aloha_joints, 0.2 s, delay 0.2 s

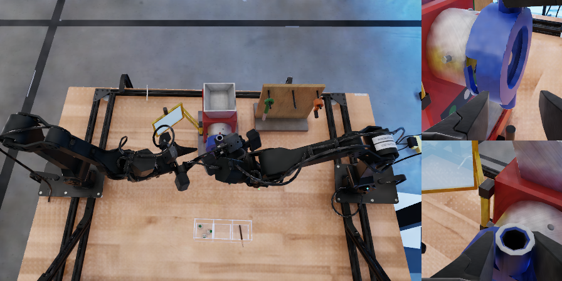R joints 8 106 81 -27 56 44, 75 -1 212, 77 47 -44, 53 -84 3, 20. L joints -6 81 27 37 -31 -10, 43 73 167, 41 -88 -25, -90 -43 1, 30. Camera -308 19 1022, 43 1 -91, 2 -100 0
[-0.102, 1.408, 0.470, 0.648, -0.534, -0.166, 0.37, 0.143, 1.841, 1.421, -0.478, 0.969, 0.771, 0.25]

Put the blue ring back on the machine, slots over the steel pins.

[-0.102, 1.408, 0.470, 0.648, -0.534, -0.166, 0.38, 0.123, 1.847, 1.424, -0.471, 0.961, 0.737, 0.00]
